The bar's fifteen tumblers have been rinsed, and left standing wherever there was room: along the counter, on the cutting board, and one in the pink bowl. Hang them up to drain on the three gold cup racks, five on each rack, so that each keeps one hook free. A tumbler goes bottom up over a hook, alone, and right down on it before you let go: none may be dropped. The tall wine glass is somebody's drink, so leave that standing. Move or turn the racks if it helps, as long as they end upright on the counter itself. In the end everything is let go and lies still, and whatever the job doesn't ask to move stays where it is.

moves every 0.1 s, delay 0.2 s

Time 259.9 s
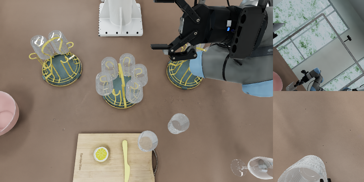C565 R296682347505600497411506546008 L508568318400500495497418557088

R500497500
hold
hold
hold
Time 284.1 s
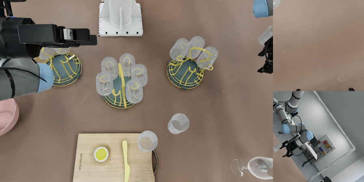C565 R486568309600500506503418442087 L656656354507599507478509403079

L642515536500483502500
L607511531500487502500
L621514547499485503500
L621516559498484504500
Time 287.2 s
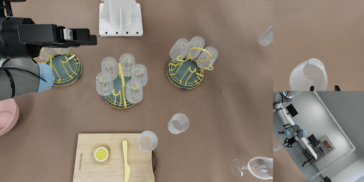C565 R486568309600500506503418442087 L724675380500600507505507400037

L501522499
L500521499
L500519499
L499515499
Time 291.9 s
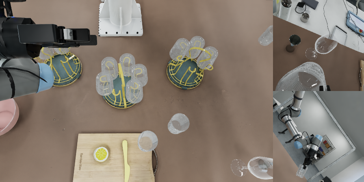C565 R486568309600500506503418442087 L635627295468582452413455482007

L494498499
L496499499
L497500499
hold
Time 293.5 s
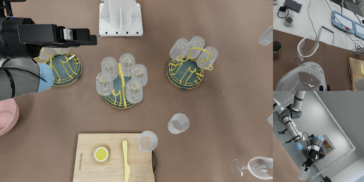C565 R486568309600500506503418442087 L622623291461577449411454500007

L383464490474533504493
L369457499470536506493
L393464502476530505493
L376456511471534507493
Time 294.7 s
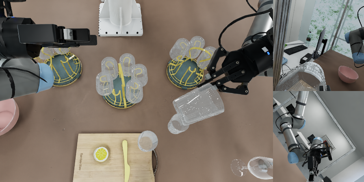C565 R486568309600500506503418442087 L538592298412529463456476586007

L417449560474526519493
L432456555478522517493
L451467543483516513493
L469478528489510509493
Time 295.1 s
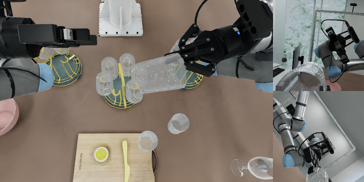C565 R486568309600500506503418442087 L516580311402509480479492597007

L483487517494506505493
L491493508497503503493
L496497504
L498499502
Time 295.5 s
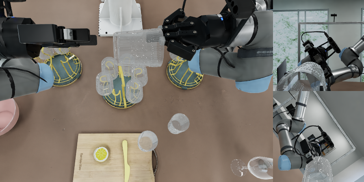C565 R486568309600500506503418442087 L509575318401501488488499599007

hold
hold
hold
hold
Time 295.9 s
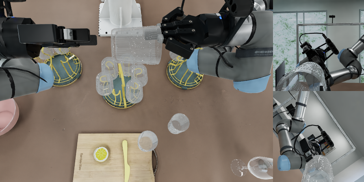C565 R486568309600500506503418442087 L508575318401500488488500599007

hold
R504504500
R508508500
R513512501
R517515502
R519516502
R520516502
R521513502
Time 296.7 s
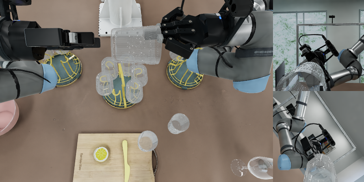C565 R488571309600500505503418442087 L508575318401500488488500599007

R522509502
R521505502
R519503502
R517501502500500500460
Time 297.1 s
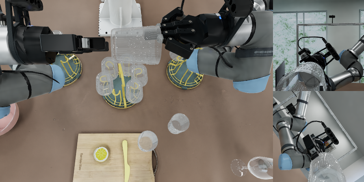C565 R493574309600500505503418442087 L508575318401500488488500599007

R514501502500500500460
R511500502500500500460
R508500501
R506501501500500500460
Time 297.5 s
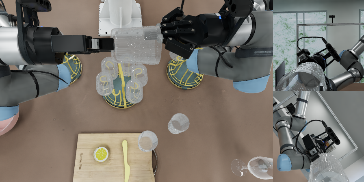C565 R496574309600500505503418442077 L508575318401500488488500599007

R506502502500500501460
R505501503500500501460 L500498499500500500537
R504500503500500500460 L500497499500500500537
R504499503 L499496500500500500537
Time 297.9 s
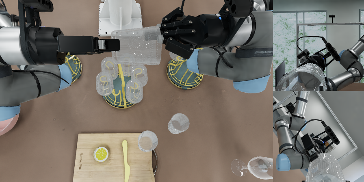C565 R497574309600500504502418443068 L509575318401500488488500599007

R503499504 L498496500500500500537
R495498501 L499497500500500500524
R489497501 L500497500499500500509
R484498500 L500497500
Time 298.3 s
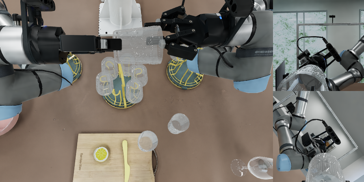C565 R498574309600500505503418443068 L508575318401500488488499599044

R480498499 L500497500
R479498499 L500498500
R481499499
R484498499500502506490 L500498500508501501506
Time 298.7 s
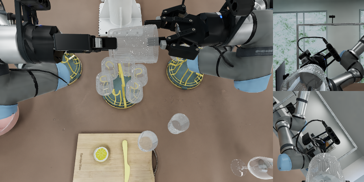C565 R494574309600500505503418443068 L508574318401500488488500599044

R486497499499504511490 L500497500516501501506
R489496499499507516490 L500496500524502502512
R490495499499508519490 L500496500528502502512
R490494499499509521490 L500496500531502502513
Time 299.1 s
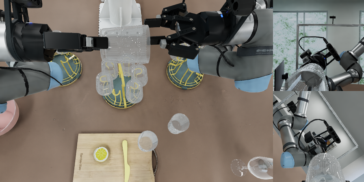C565 R490573309600507502507418443068 L508573318401500489489490599050

R490494499499510521490 L500495500532502502512
R490494499499510522490 L500495500532502502514
R490494500499510522490 L501495500533502502513
R490495500499510522490 L501495500533502502513
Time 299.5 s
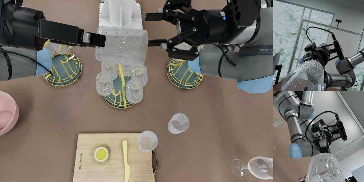C565 R489572309597522495515420443068 L508571318400501491491467594062

R490495500499510522490 L501495500533502503513
R489495500499509522490 L500495500533502503513
R489495500499509522490 L500495499533502503512
R489494500499509522490 L500495499533502502514
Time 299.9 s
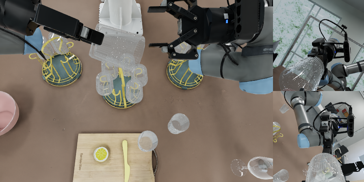C565 R487571308591540486525423442068 L508570319400501493494443582074

R489494500499510522490 L500495499533502502512
R491496500500507517490 L501497500525501501507
R493497501500505512490 L501498500517501501506
R496497501500503506490 L501500500509500501500
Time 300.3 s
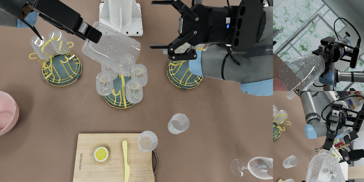C565 R484570308580557479535428440068 L508568318400500495496422562088

R499497501500501503490 L500501500505500500500
R500498500
R500498500
hold
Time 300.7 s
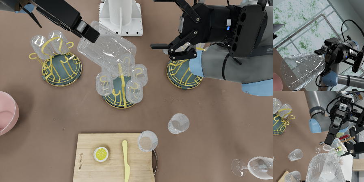C565 R483569308577560477537430439068 L508568318400500495497418558088

hold
hold
hold
hold
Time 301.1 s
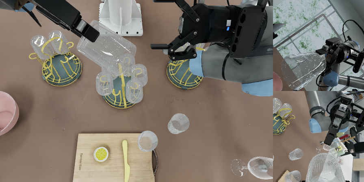C565 R483569308577560478537430439068 L508568318400500495497418557088

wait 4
R499503500
R495509501500502502490
R489518503501503505490
R481530506502505508490
R472543511503506511490
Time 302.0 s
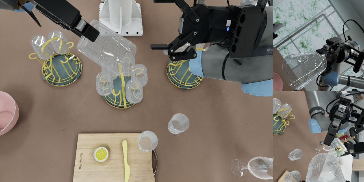C565 R483569308576560477537430439068 L508569318400501495496418557088

R462554515504507515490
R452564521505508518490
R442572528506508522490
R432578536507508525490
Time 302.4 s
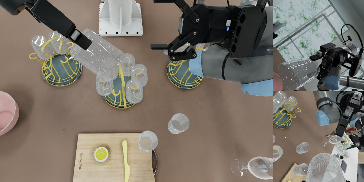C565 R476580310569568474540435435068 L508569318400501495496418557088

R421580544508507527490
R412580553509506529490
R430561544507504523490
R425558550508503524490
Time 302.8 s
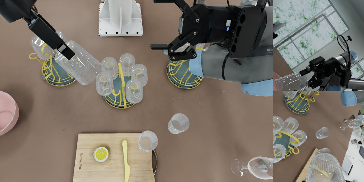C565 R459598318551582474547448429068 L508569318400501495497418557088

R419554555509502526490
R409554564510501528490
R401551571512500530490
R423537557509500523490
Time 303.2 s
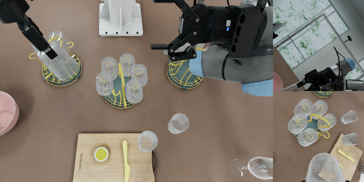C565 R440612330532592479555464424068 L508569318400501495497418557088

R423531559510499522490
R425525558510498521490
R425521559510498521490
R429516557510498520490
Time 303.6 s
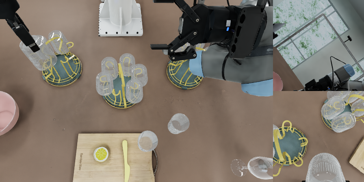C565 R417623346510599488561484422068 L508569318400501495497418557088

R439511549508498517490
R454507538506498513490
R470504525504498509490
R483503515503499505490
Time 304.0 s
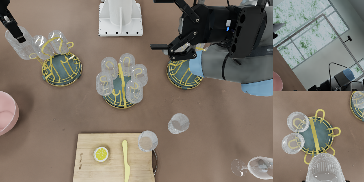C565 R403626357497600494563498422068 L508569318400501495497418557088

R491502509502499503490
R496501505
R498501503
R499500502
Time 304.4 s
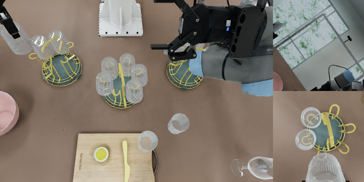C565 R399626360493600496563502423068 L508569318400501495497418557088

hold
hold
hold
hold
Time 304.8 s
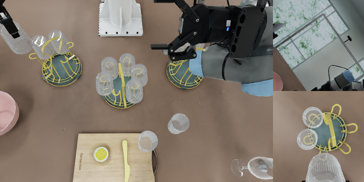C565 R399626361492600497564503423068 L508569318400501495497418557088

hold
R500506500
R499512501
R499518501500500501490
R498522501
R498518501
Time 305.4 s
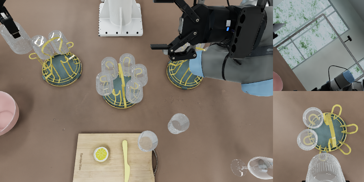C565 R399628361492600497564502423068 L508569318400501495497418557088

R498519501
R499520500
R499522500
R499524500
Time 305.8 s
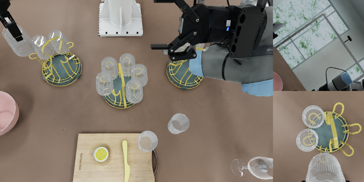C565 R399632361491600497564503423068 L508569318400501495497418557088

R499525500
R499526500
R499525500
R499526500
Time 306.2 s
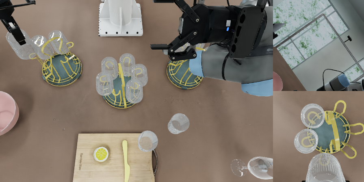C565 R399638361491600497564503423068 L508569318400501495497418557088

R499525500
R499526500
R499526500
R499526500
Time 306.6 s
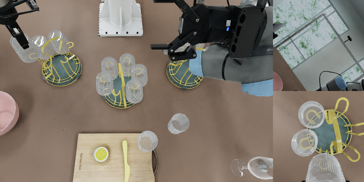C565 R399644361491600497564503423068 L508569318400501495497418557088

R499526499
R499525499
R499525500
R499525500
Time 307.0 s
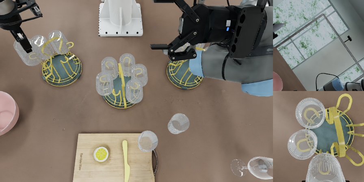C565 R399650361491600497564503423068 L508569318400501495497418557088

R499526500
R498526500
R498526500
R498526500
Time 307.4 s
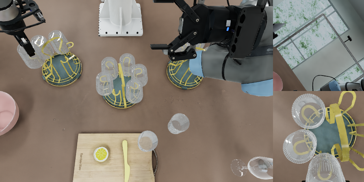C565 R399656361491600497564503423068 L508569318400501495497418557088

R499525500
R499523500
R499520500
R499516500
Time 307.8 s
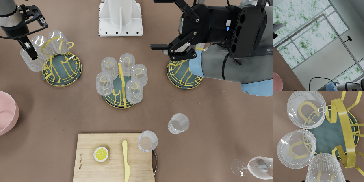C565 R399662361491600497564503423068 L508569318400501495497418557088

R499513500
R498510500
R498508500
R498506500501501501514
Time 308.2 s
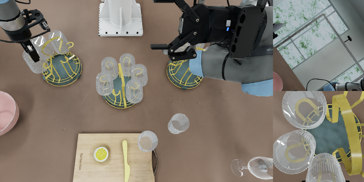C565 R399665361491600497564503423068 L508569318400501495497418557088

R498505500501501501512
R499503500501501500511
R499501500500500500512
R499495500500500500512
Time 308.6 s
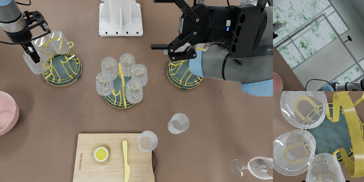C565 R399666361491600497564504423074 L508569318400501495497418557088

R499488499
R499482499
R499478499
R499476499
